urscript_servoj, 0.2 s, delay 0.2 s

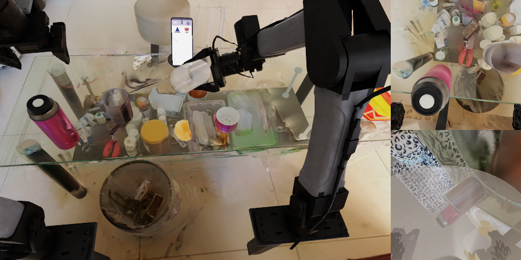R joints 8 117 71 -15 -66 68, 398 -65 111, 7 93 -36, -61 -25 -76, 71. L joints -8 88 95 -82 -3 -13, 308 248 251, 27 2 -96, 9 -100 0, 93. Camera -102 -17 572, 56 -8 -83, -9 -100 3
servoj([0.1427, 2.0381, 1.2468, -0.2605, -1.1541, 1.1846]) # right
rq_move(62) # right
servoj([-0.1425, 1.5274, 1.6570, -1.4284, -0.0549, -0.2308]) # left
rq_move(2) # left

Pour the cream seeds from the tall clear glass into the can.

servoj([0.1066, 2.1357, 1.3869, -0.4072, -1.2831, 1.2344]) # right
rq_move(174) # right
rq_move(0) # left
